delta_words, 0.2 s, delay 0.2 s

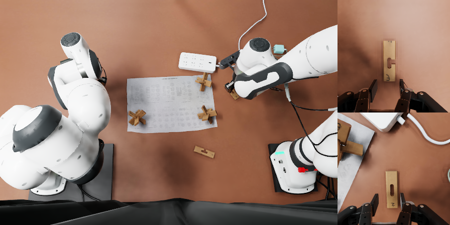R 323 1053 492, 0 100 -2, 84 1 54, 46. L -333 1055 510, -1 100 0, -94 -1 35, 46. Camera 1102, 1 94 33, 100 -1 0

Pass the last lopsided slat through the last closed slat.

R right 2 down 5 away 6 tipaway 1 L right 0 open 1
